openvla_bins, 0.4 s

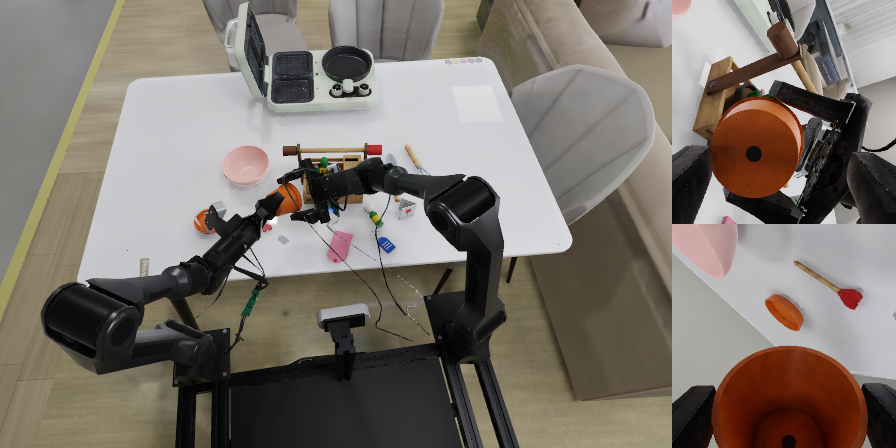R -111 -62 914, -87 19 46, 31 93 20, 75. L -149 -36 858, 48 -62 62, 47 -41 -78, 75. Camera 885, -1 -50 -87

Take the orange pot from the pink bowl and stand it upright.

140 141 145 143 156 111 194 125 133 122 128 128 129 230
